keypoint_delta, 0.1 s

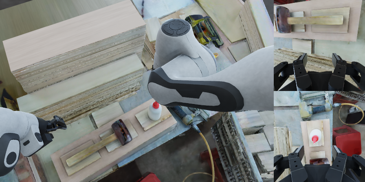R 95 737 391, 1 100 0, 45 -1 -89, 60. L -303 828 266, 27 94 22, -81 34 -47, 55. Camera 1097, 0 88 47, 100 0 0

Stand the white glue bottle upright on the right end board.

R508492496501500496498500504 L500500500496501498504499502
